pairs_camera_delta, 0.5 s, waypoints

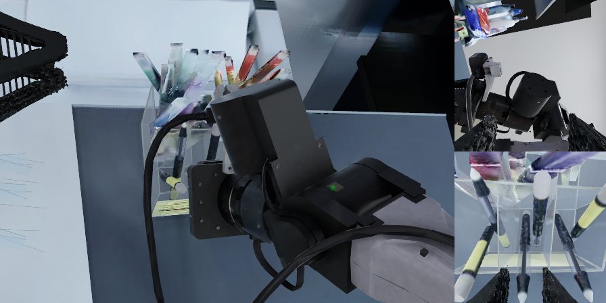R -11 38 719, -33 -4 94, 94 -6 33, 26. L -130 -64 521, 94 -12 31, 26 -33 -91, 52. Camera 717, 26 -49 -83

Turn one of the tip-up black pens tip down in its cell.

R: position x=+2 y=-5 z=-8 rotation rx=-1.2 ry=-0.1 rz=-0.1 grip=-26 | L: grip=-1
